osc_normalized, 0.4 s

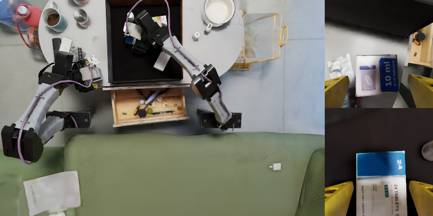R 393 45 35, 12 47 -87, 97 -25 0, 81. L 213 253 53, 11 -48 -87, -95 -29 4, 82. Camera 151 2 1101, -8 -7 -99, 1 -100 7

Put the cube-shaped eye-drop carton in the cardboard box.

[0.001, 0.000, 0.010, 0.000, 0.000, 0.000, -0.73, 0.013, -0.033, -0.054, -0.001, 0.000, 0.015, -0.74]
